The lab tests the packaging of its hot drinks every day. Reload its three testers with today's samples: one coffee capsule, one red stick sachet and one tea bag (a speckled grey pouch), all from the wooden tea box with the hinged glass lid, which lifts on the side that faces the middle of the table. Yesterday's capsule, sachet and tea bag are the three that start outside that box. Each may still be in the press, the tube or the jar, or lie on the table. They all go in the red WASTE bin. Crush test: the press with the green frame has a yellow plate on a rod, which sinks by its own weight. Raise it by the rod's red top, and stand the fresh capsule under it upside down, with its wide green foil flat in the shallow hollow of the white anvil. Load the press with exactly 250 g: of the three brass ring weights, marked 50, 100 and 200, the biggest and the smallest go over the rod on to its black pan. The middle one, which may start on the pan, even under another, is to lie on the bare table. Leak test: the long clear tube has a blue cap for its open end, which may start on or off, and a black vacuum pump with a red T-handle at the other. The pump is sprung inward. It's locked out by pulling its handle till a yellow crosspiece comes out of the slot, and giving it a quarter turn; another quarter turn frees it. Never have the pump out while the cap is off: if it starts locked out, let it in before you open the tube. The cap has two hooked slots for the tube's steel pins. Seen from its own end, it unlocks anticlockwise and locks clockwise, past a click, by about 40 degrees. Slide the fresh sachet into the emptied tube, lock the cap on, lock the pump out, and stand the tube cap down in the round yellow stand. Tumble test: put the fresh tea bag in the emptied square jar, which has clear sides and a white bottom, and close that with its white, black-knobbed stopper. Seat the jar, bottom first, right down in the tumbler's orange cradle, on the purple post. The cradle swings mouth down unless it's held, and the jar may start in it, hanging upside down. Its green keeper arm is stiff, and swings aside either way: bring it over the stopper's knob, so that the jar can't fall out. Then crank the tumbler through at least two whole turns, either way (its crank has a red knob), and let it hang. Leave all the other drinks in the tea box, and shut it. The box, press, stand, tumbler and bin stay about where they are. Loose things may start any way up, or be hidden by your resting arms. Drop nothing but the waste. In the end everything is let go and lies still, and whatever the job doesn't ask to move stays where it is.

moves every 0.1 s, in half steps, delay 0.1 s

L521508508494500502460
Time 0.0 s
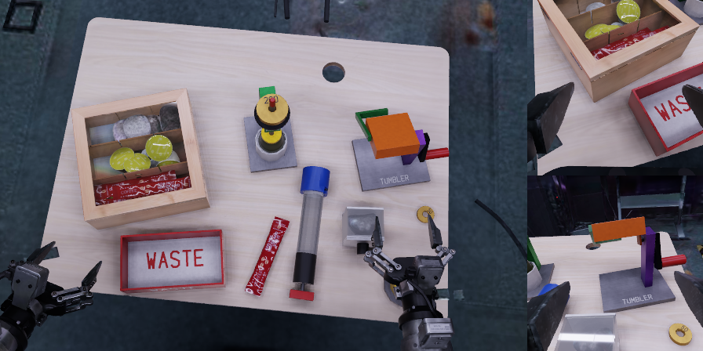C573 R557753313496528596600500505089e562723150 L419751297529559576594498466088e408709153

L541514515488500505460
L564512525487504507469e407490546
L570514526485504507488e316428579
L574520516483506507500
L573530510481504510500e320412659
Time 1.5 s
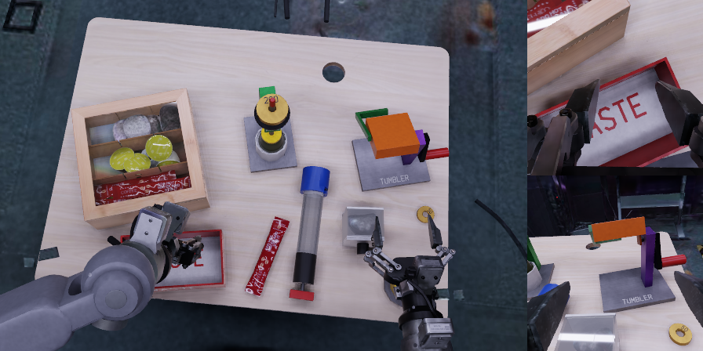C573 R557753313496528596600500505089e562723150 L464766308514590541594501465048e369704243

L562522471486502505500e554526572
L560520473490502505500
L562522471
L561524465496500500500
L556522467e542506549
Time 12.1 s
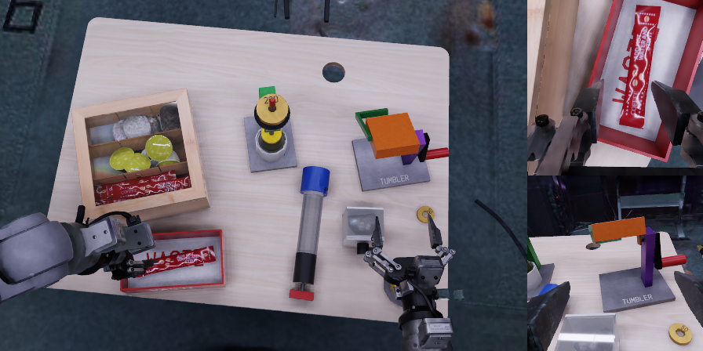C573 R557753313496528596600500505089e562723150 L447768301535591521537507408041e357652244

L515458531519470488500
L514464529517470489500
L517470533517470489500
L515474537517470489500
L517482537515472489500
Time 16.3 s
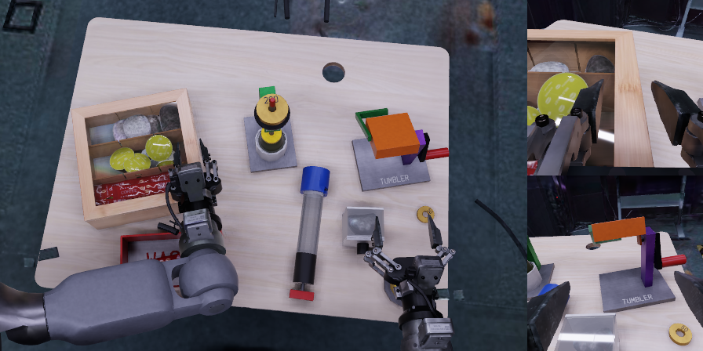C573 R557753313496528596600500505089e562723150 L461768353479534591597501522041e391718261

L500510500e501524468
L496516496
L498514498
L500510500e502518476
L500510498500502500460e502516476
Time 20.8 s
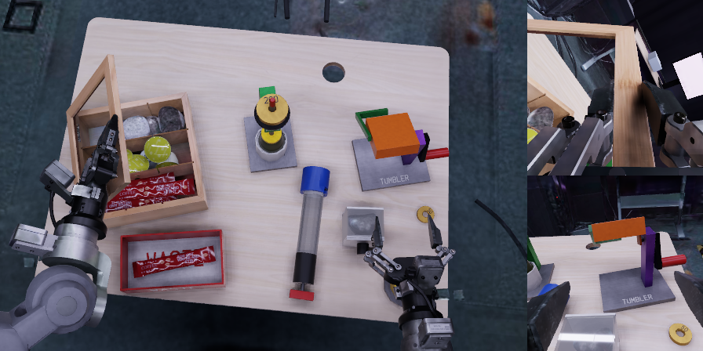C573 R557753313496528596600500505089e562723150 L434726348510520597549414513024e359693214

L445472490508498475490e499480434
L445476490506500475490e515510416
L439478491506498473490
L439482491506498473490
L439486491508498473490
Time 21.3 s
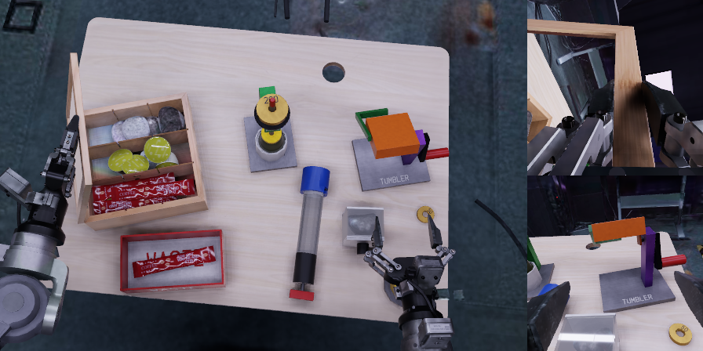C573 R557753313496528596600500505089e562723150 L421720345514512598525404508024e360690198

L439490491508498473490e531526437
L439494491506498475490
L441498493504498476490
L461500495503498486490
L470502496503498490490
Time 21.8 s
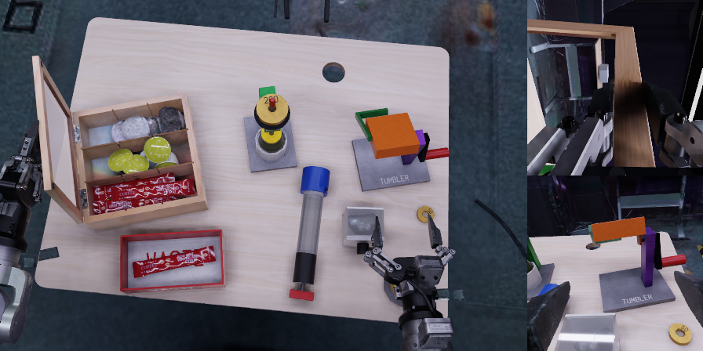C573 R557753313496528596600500505089e562723150 L408718342516503599501400503024e366694185

L466502497503498488490
L476504498502498494490
L490502501500498500519
L494502502500500502519
L494502502500500502516
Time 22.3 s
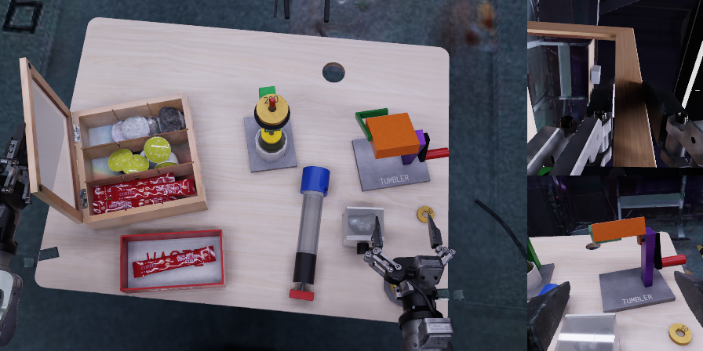C573 R557753313496528596600500505089e562723150 L404719341515501599495400501030e368695183

L500496502500500500506e506508498
L502494502e506508498
L504492502
L504492502
L494494498
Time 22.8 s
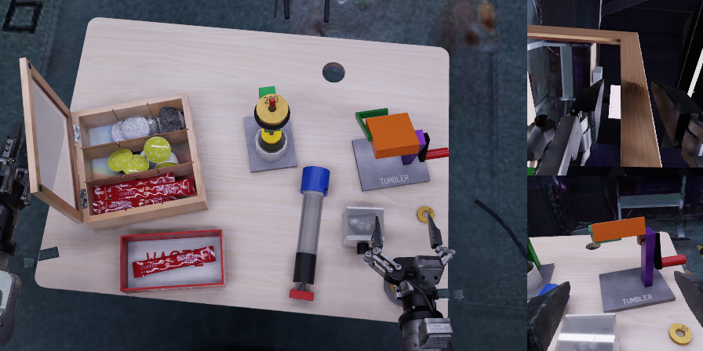C573 R557753313496528596600500505089e562723150 L403720341515501599494400502041e369696182

L486496497
L480498498
L486498499
L490498501
L490498501
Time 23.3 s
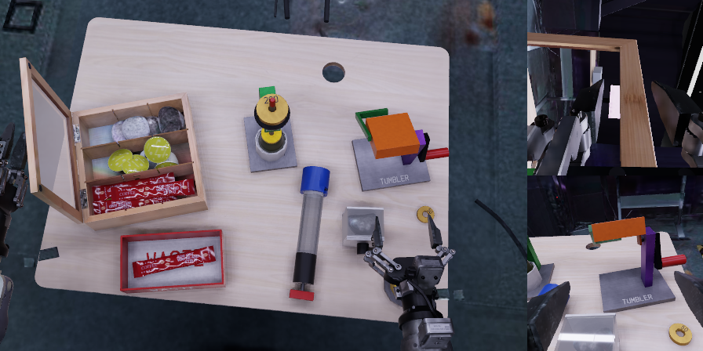C573 R557753313496528596600500505089e562723150 L400720341515501599494400502041e369695181

L488498499
L488496499
L488498499
L492496501
L496496500e508510495
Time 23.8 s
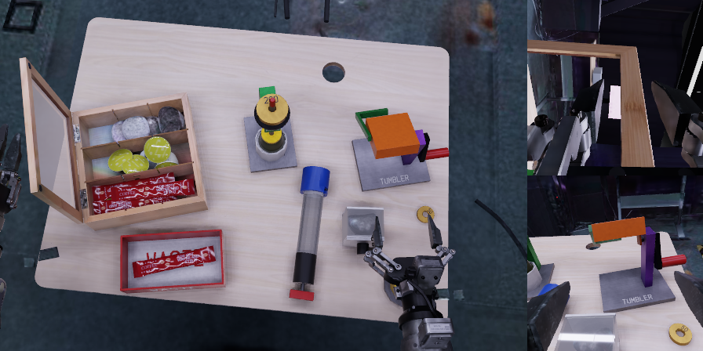C573 R557753313496528596600500505089e562723150 L397720340515501599494400502041e369695180

L500494500e508510495
L502494502
L504494504
L502494504
L502494502
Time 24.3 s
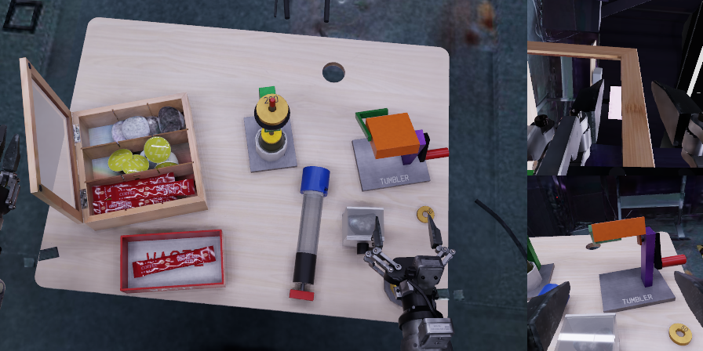C573 R557753313496528596600500505089e562723150 L397721340515501599494400502041e370696180

L502494502
L502494502
L502494502
L502494502
L502496502
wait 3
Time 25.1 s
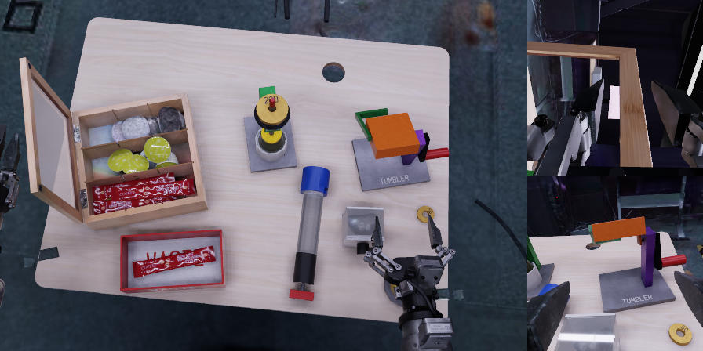C573 R557753313496528596600500505089e563723150 L397720340515501599494400502041e370696179

hold
R498502500499496492500 L506500475
R498504498499494484500 L510500449
R496504498498492478500e555486506 L515500433
R494506496496492478500e561486507 L516500428
R490506497496488476500 L516500426
R494502498499492486500 L510500453
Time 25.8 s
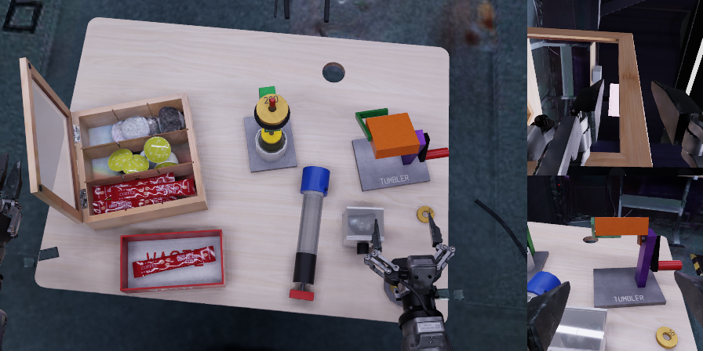C573 R557754313495530595598484510089e571721151 L400720327515501599495400501041e376691168

R496502498499494486500 L510500455e531484457
R496504496496492478500 L513498439e540476447
R494506496496490476500 L512500429
R492504499498488472500 L524502444500504506518
R492506499497486466500 L535506461499506512518
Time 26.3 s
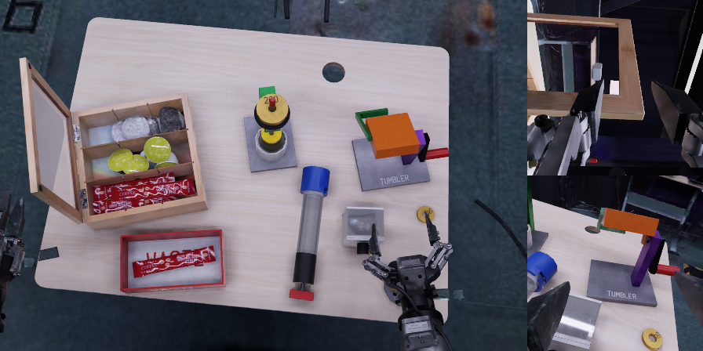C573 R557755312494534594593467518089e579719153 L403720312516500599496400501044e384685156

R490504497497486464500 L552514478500512520513
R490504497497486464500 L567516489500518528500
R490504499495486466500 L572518494499520532500
R492504499495486466500 L572516494499518532500
R492500499498490480500 L546508496499510516500e494502504
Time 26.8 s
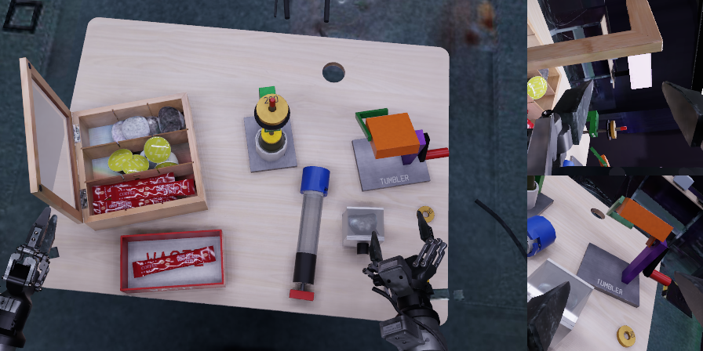C573 R556757311495539592574440530089e589716157 L417724308528506596521402500059e382680155

R490502499498490480500 L546510496499512516500e495506506
R492506499498486470500e521496514 L560516495500516528500
R492502499498490480500e507500507 L544506498501512518500
R496502498496492480500 L548506498501512516500
R494504498496488470500 L562516495500516528500
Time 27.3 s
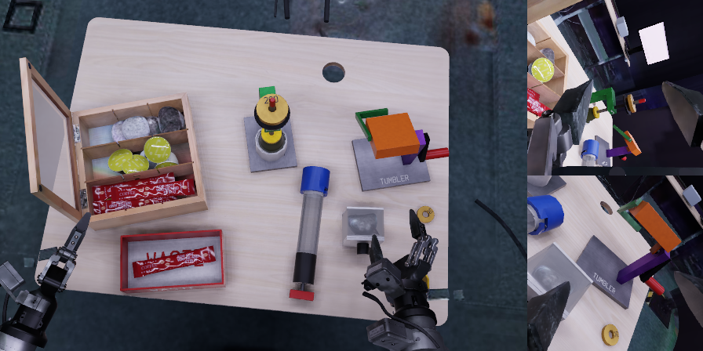C573 R555757311495542591557427537089e595714160 L430727307536512592539408497059e379680159

R492500501498490480500 L548506496499512518500
R490502499499488482500e504500504 L548504496499512516500
R494506496496484472500e507500507 L562514495500516526500
R496502498497490482500 L548506496501512518500
R496500500498490480500 L548506496499512518500
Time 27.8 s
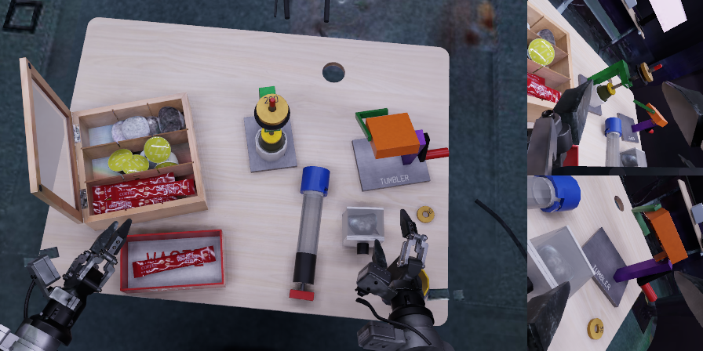C573 R554758310495546589535418545089e599713164 L443731306544521587557418491059e373679165

R494504498496484472500e511500513 L562516495500516528500e477512536
R492502499497488482500e490510497 L550502498501514516500e486514525
R496498500499490482500 L548504496499512516500
R496504498496486472500 L560514495500516528500
R494502500496490480500e492510503 L552504494501514516500
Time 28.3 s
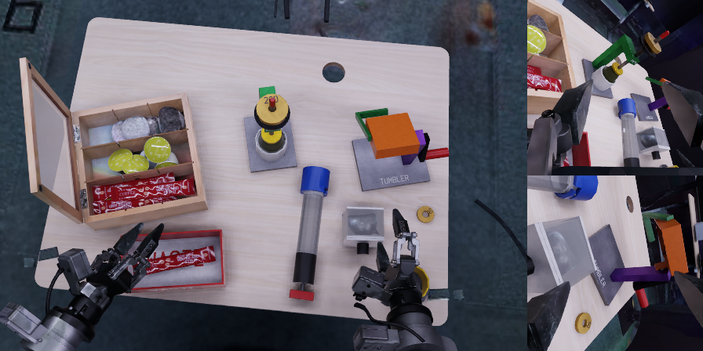C573 R553759310496550587512414550089e601712166 L455734305547531582572432485059e368681174

R492500501498488480500e481516493 L550506496499514516500
R496504496496486474500 L560518495498516528500
R494506496493482468500 L564510501501520532500
R490504499495480466500e505506518 L553508506500522530500
R490502499495480468500e495512510 L528508518503522532500e488526571
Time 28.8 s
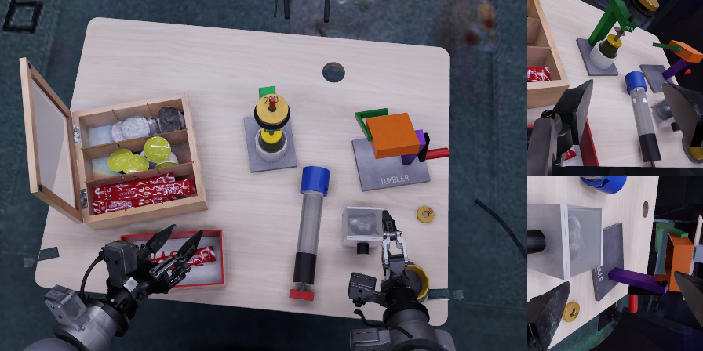C573 R552760309497555584483417553089e604712171 L468739305550544575583450474059e361686191

R492506497494484470500 L506510528503520532500e491520563
R492502501495482468500 L479508540503518532500
R488504499495478468500 L462512547503518534500
R490504499496478470500e516496525 L450512554503518534500
R490504499496478470500e514498523 L446512554501518532500
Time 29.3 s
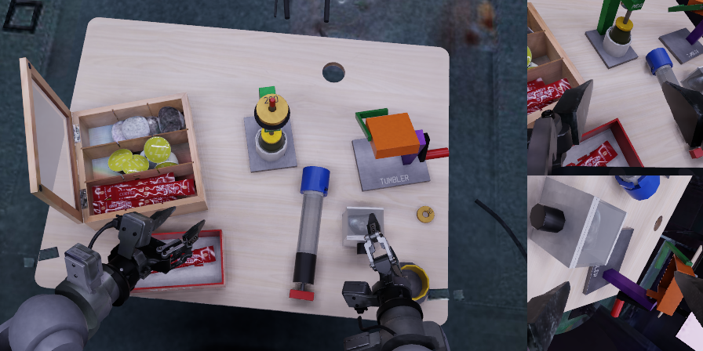C573 R551762309500559581451430552089e607713176 L465742312547558566588477458059e357686208

R494500498497486482500 L463506537502510520500
R494500500497486484500 L467506533501508518500e491466539
R494502498496484480500 L468512529498512520500e491468543
R496502500497486482500 L463508535500510520500
R494504498496482480500 L472506528501508516500
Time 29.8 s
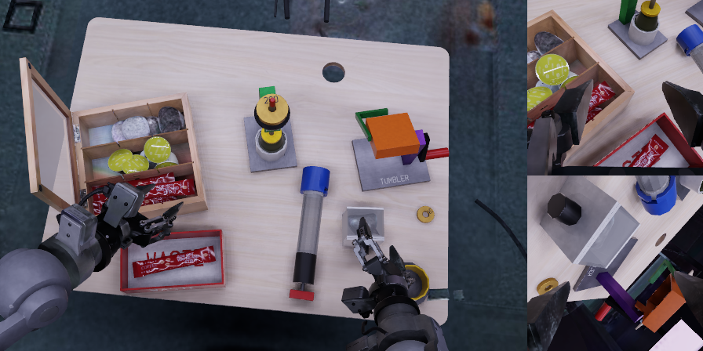C573 R549763309500562578432443546089e610712181 L456744321542567561585494447059e354678219

R494502498496480478500 L478506522501506514500
R496502498497486482500 L485504517501504510500e498482522
R496502500496484478500 L493502509e494470521
R492504499494478472500 L494502502
R492502499494474470500
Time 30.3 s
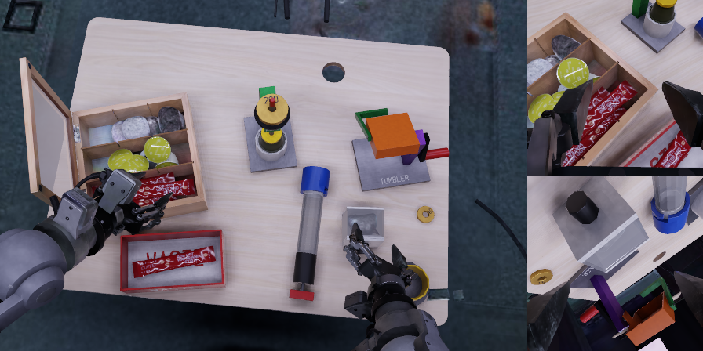C573 R548764308501566575416460536089e613710187 L452745325539570560583502444059e354676223

R492502501496474472500
R494504500496476470500 Le496482506
R496506498494476470500 Le497478508
R494504498494476472500
R496504500496478472500
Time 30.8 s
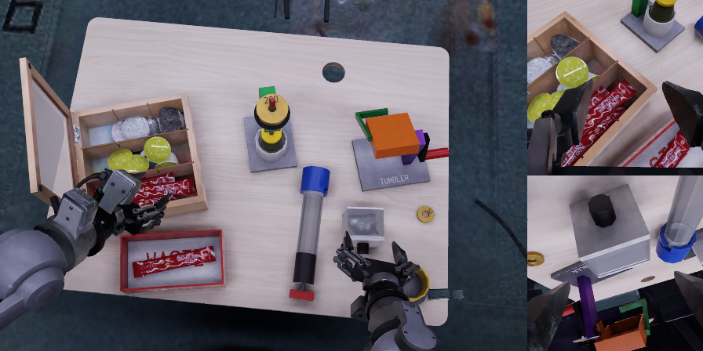C573 R546766307502570571402486516089e616710194 L452745325539571559583502444059e354674224

R494502500496482478500
R494502500497486484500
R498500502499494492500
hold
hold
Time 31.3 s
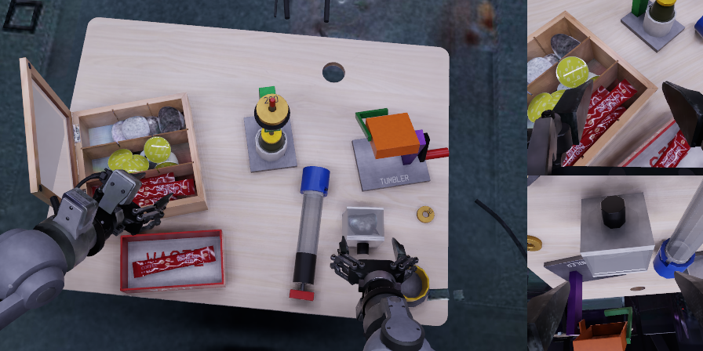C573 R545766307504571570400501504089e616711199 L452745325538571559583502444059e354674224

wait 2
R501518510
R501536518
R504546520
R503542518500502500500
R503526510
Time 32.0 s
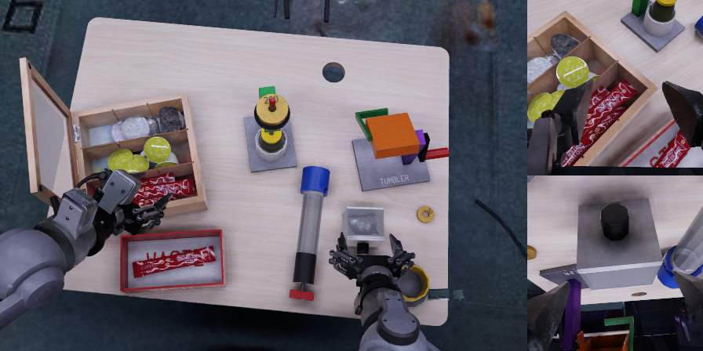C573 R545773310504571570400501505089e614713199 L452746325538571559583502444059e354674224

R499522508
R499520512
R499520512
R501514508
R498512506
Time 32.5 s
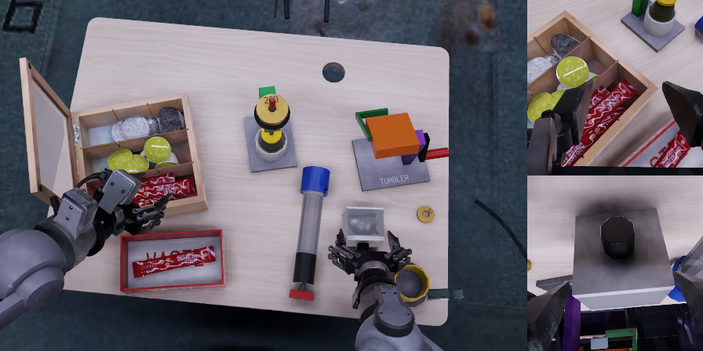C573 R545778313505571570400501505089e612715200 L452746325538571559583502444059e354674224

R498512506
R498512506
R501512508
R500512506
R500506504500500502460
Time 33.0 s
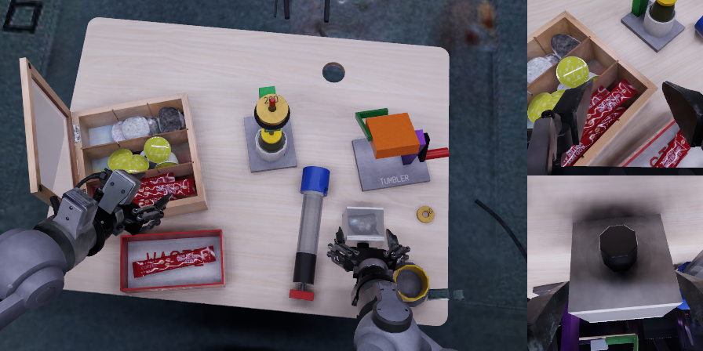C573 R545781314505571570400501505089e611716201 L452746325538571559583502444059e354674224

R498502502500500502460
R500500500500500500460
R502500500500500500460
R502500500500500500460
R502500500500500500460
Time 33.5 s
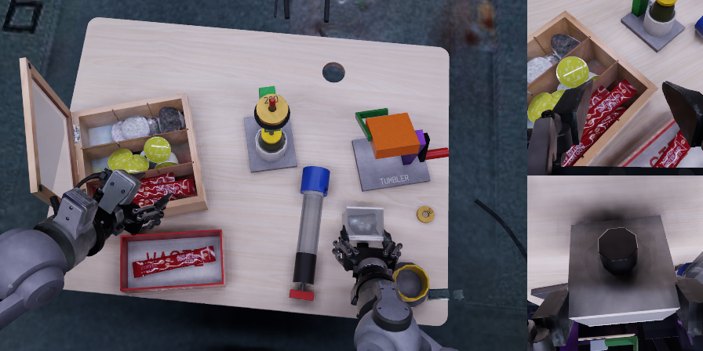C573 R545782315504571570400501505070e611717202 L452746325538571559583502444059e354674224

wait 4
R500496504490502501490
R500490506482502499490
R499458512478500500490
R497428514474500502490
R488412525483504509490e504494572
